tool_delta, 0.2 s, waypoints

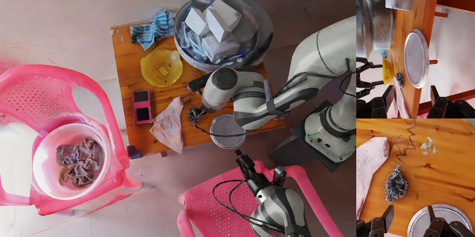R 118 1002 358, -3 100 9, 90 -1 43, 56. L 241 1036 180, -39 43 82, 20 90 -37, 62. Camera 1090, 0 95 31, 100 0 0

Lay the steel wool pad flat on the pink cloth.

R526467492500491502508 L519514501504505505501
